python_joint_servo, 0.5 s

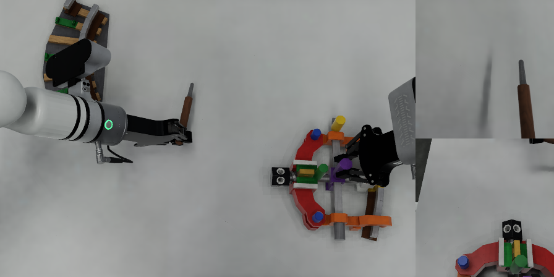R joints 38 73 43 64 -65 59 -90, 326 -196 98, -1 52 -86, 100 1 0, 18. L joints -42 -93 -46 -60 -103 42 170, 381 55 77, 16 -62 -77, -1 -78 63, 13. Camera 110 14 790, 35 0 -93, 0 -100 0
right.servo_j([0.655, 1.280, 0.747, 1.108, -1.138, 1.031, -1.565])
right.gripper.move(0.018)
left.servo_j([-0.729, -1.627, -0.806, -1.043, -1.795, 0.737, 2.970])
left.gripper.move(0.013)

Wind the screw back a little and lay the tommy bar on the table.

right.gripper.move(0.000)
left.servo_j([-0.769, -1.592, -0.762, -1.052, -1.710, 0.764, 3.217])
left.gripper.move(0.000)
